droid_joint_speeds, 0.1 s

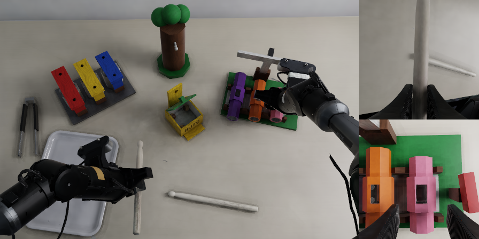R joints 12 104 -60 -19 31 39, 396 -270 85, 40 -10 -91, -25 -97 -1, 47. L joints -37 68 -35 -29 40 -30, 163 96 143, 15 -47 -87, 17 -85 49, 14. Camera -2 1 856, 41 0 -91, 0 -100 0

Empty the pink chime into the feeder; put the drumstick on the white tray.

[0.01, 0.01, 0.00, -0.01, -0.01, 0.01, 0.52, 0.30, -0.05, 0.16, -0.02, 0.00, 0.45, 1.00]
